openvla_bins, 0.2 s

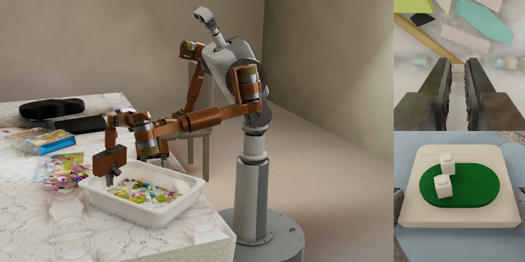R -195 176 1998, 20 81 -55, -97 8 -23, 63. L -367 219 1798, -9 91 40, -54 29 -79, 7. Base. Camera 871, 0 -94 -34

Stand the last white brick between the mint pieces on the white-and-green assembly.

128 128 128 128 128 128 173 147 104 141 130 135 129 15 128 128 128
